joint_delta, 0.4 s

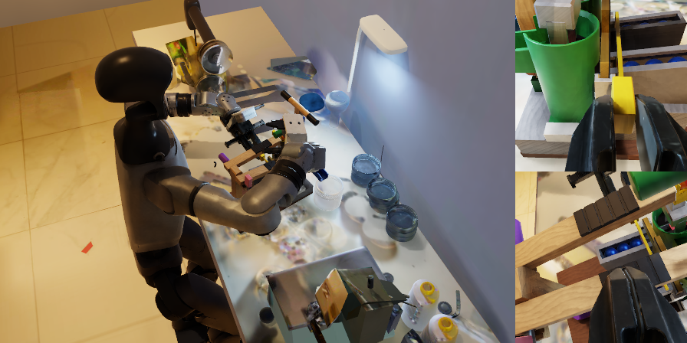R joints -98 -68 74 0 77 42 58, 263 -35 190, -13 74 -66, 97 -6 -26, 0. L joints -18 53 -14 -8 -37 12 -56, 263 75 86, 24 -92 -31, -97 -26 0, 11. Camera -43 -771 1028, 22 63 -75, 94 -33 0

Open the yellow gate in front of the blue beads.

L508507510509497489486496
